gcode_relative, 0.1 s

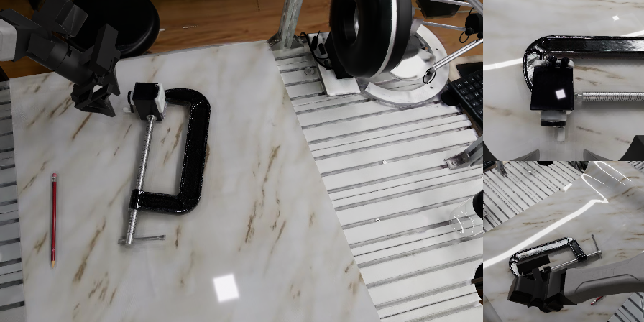R 398 267 44, 65 -22 -73, -31 -95 0, 52. Camera 482 -291 819, 17 42 -89, 96 -25 7

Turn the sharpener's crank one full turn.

G91 G1 X0.8 Y-0.3 Z-2.1 A0.0 B0.0 C0.0 S51.9
